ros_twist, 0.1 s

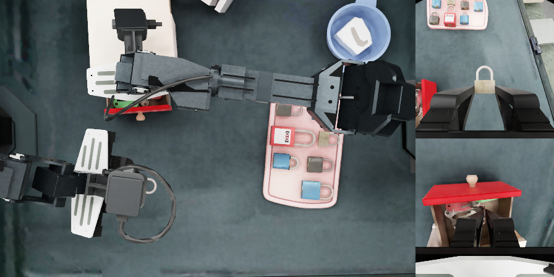R 74 163 57, -2 27 -96, -5 96 27, 2. L -88 139 171, -15 -55 -82, -99 14 9, 29. Camera -2 16 869, -2 0 -100, -1 -100 0

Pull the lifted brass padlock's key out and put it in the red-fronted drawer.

right_twist: {linear: {x: 0.000, y: 0.000, z: 0.000}, angular: {x: 0.00, y: 0.00, z: 0.00}}
right_gripper: {position: 0.000}
left_twist: {linear: {x: 0.000, y: 0.000, z: 0.000}, angular: {x: 0.00, y: 0.00, z: 0.00}}
left_gripper: {position: 0.000}
